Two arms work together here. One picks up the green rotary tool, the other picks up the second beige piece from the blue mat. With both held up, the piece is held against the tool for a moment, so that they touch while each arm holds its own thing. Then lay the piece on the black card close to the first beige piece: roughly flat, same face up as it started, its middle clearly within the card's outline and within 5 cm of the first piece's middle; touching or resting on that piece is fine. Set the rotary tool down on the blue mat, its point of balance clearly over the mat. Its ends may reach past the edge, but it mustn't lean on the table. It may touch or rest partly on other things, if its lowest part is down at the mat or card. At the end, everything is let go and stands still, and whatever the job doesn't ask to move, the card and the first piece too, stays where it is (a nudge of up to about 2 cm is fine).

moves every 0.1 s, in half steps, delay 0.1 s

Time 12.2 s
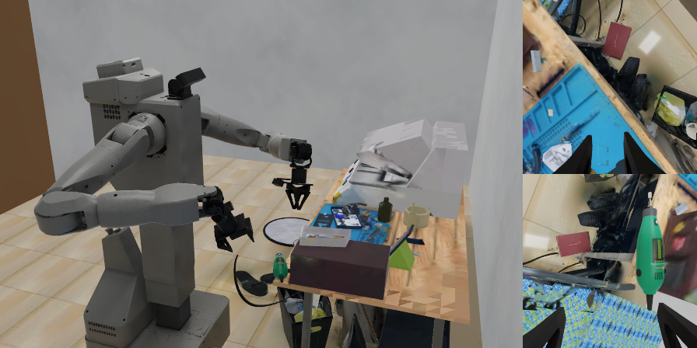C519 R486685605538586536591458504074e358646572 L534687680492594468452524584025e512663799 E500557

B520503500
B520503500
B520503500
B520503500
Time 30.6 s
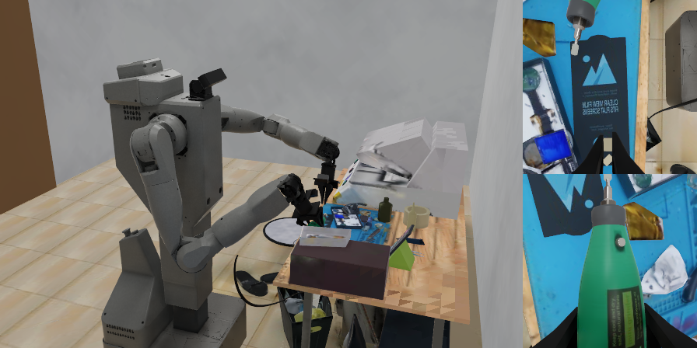C519 R553704675548585520582464455048e438718651 L563699718485590459405499533007e516652833 E500557

R496526501500498506490 L506514498
R496524499 L504510492501500496500
R495524497e493500485 L502514493503500497500
R495524497e494500483 L503518495505500496500
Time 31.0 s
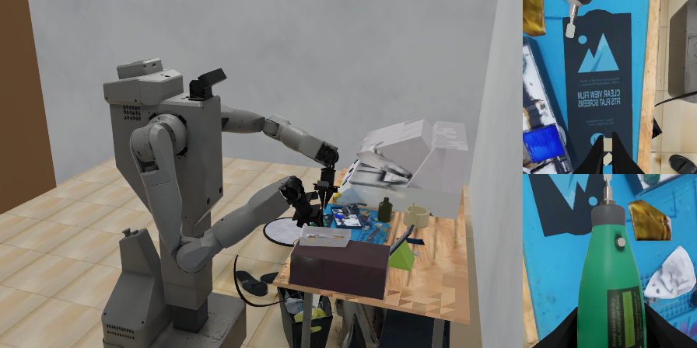C519 R554706675547586520583465456048e437718651 L564705720488593464405499531007e516653833 E500557

R492524496498500507490 L502514493503500497500
R496520493498500507490 L503502491
R497516497 L504502492499500496500
R497516499 L502506493501500497500
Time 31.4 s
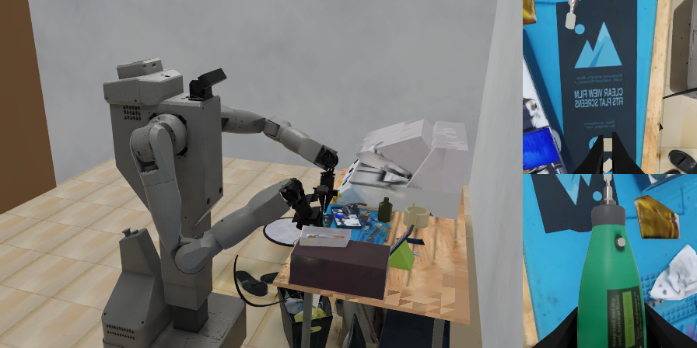C519 R553708675546587520583466456048e437718649 L565709720489594468405500531007e517653832 E500557

R496518499 L499510492
R496518499 L499504490
R494520500 L501498491
R494522500 L502498493
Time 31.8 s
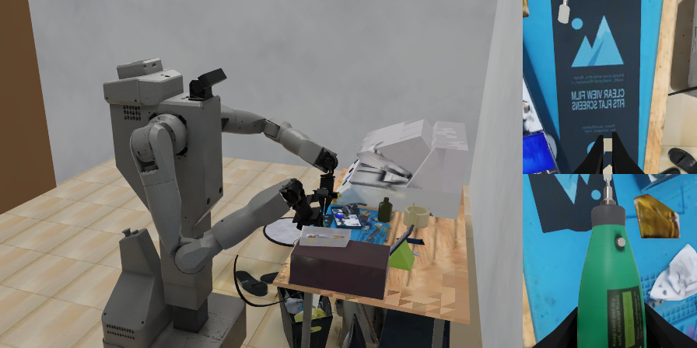C519 R553709675546587520583466456048e437718649 L565711720489595469405499530007e517654831 E500557

R494518500 L502498493
R494516500e497500491 L499496492
R496514499 L501494491
R497512499 L501492491
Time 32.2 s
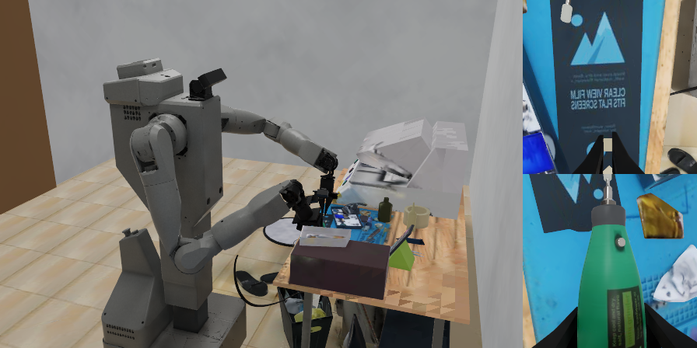C519 R553710675546587520583466456048e436718649 L565712720489595469405499530007e517654831 E500557

R497512497 L501492491
R497508497 L501492491
R497508497 L499494492
R497508499 L498496494
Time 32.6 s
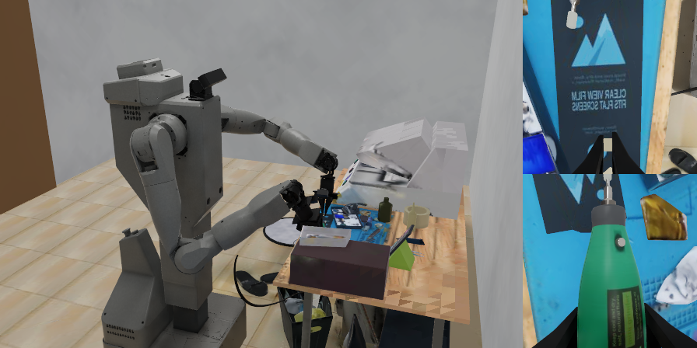C519 R553710676545587520584467457048e436718648 L565712720490594469405499530007e517654831 E500557

R497506499 L499498498
R497506499
R497506499
R497504499
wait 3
R500502500500500500515 L500500500502500499512
R500502500500500500515 L500500500502500499512
